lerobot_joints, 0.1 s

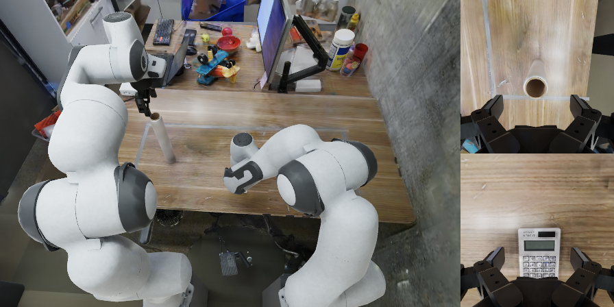R joints 16 24 12 -134 -12 157 -7, 448 -4 21, 0 0 -100, 0 -100 0, 85. L joints 7 -1 1 -105 0 104 53, 552 331 393, 1 0 -100, -100 0 -1, 85. Camera -80 8 1090, 53 3 -85, 5 -100 -1
{"right_j1.pos": 15.5, "right_j2.pos": 23.7, "right_j3.pos": 11.9, "right_j4.pos": -134.1, "right_j5.pos": -12.4, "right_j6.pos": 156.6, "right_j7.pos": -7.3, "right_grip.pos": 100, "left_j1.pos": 7.4, "left_j2.pos": -1.4, "left_j3.pos": 0.8, "left_j4.pos": -105.2, "left_j5.pos": 0.3, "left_j6.pos": 104.2, "left_j7.pos": 53.2, "left_grip.pos": 100}

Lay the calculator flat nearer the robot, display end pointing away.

{"right_j1.pos": 14.7, "right_j2.pos": 21.4, "right_j3.pos": 13.2, "right_j4.pos": -134.2, "right_j5.pos": -11.0, "right_j6.pos": 154.6, "right_j7.pos": -8.0, "right_grip.pos": 100, "left_j1.pos": 7.4, "left_j2.pos": -1.4, "left_j3.pos": 0.8, "left_j4.pos": -105.2, "left_j5.pos": 0.3, "left_j6.pos": 104.2, "left_j7.pos": 53.2, "left_grip.pos": 100}
